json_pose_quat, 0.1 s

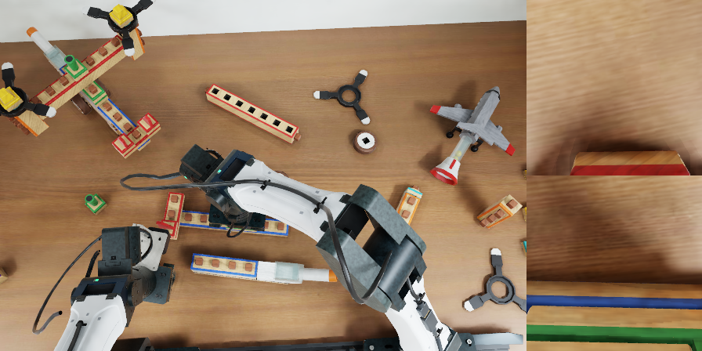R 269 66 39, 1 1 -100, -15 -99 -1, 63. L 170 237 15, 26 -6 -96, -20 -98 0, 55. Camera 30 27 893, 36 -1 -93, -5 -100 -1
{"right": {"position": [0.269, 0.066, 0.039], "rotation": [0.006, -0.997, 0.074, -0.004], "gripper": 0.063}, "left": {"position": [0.170, 0.237, 0.015], "rotation": [0.015, 0.986, -0.098, 0.133], "gripper": 0.055}}

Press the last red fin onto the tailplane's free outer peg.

{"right": {"position": [0.263, 0.060, 0.022], "rotation": [-0.017, -0.997, 0.073, 0.013], "gripper": 0.022}, "left": {"position": [0.169, 0.237, 0.014], "rotation": [0.015, 0.987, -0.099, 0.128], "gripper": 0.015}}
